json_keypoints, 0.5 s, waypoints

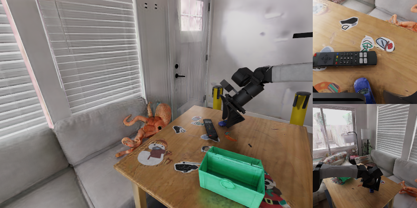R 595 -98 17, 55 42 -72, 60 -80 -1, 74. Camera 355 521 358, 71 -61 -36, -67 -74 -8
{"arm": {"points": [528.6, -148.3, 103.0, 567.0, -59.9, 17.5, 623.0, -135.2, 16.3]}}

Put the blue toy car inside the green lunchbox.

{"arm": {"points": [528.8, -149.8, 102.2, 574.8, -72.4, 16.6, 613.9, -123.4, 15.7]}}
